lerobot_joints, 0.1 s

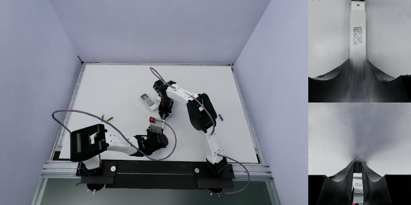R joints 35 130 101 -63 -3 52, 306 -47 17, -7 2 -100, -29 -96 0, 13. L joints -75 96 40 5 -41 -47, 183 -12 34, 75 -28 -59, -27 -96 11, 27. Camera -148 0 962, 51 1 -86, 2 -100 0
{"right_j1.pos": 34.7, "right_j2.pos": 130.2, "right_j3.pos": 100.6, "right_j4.pos": -63.1, "right_j5.pos": -3.4, "right_j6.pos": 51.6, "right_grip.pos": 13, "left_j1.pos": -75.2, "left_j2.pos": 95.9, "left_j3.pos": 40.2, "left_j4.pos": 5.4, "left_j5.pos": -40.7, "left_j6.pos": -46.9, "left_grip.pos": 28}

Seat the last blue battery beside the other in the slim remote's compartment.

{"right_j1.pos": 34.6, "right_j2.pos": 130.2, "right_j3.pos": 100.6, "right_j4.pos": -63.2, "right_j5.pos": -3.4, "right_j6.pos": 51.6, "right_grip.pos": 13, "left_j1.pos": -75.0, "left_j2.pos": 99.1, "left_j3.pos": 45.1, "left_j4.pos": -1.1, "left_j5.pos": -42.0, "left_j6.pos": -44.5, "left_grip.pos": 0}
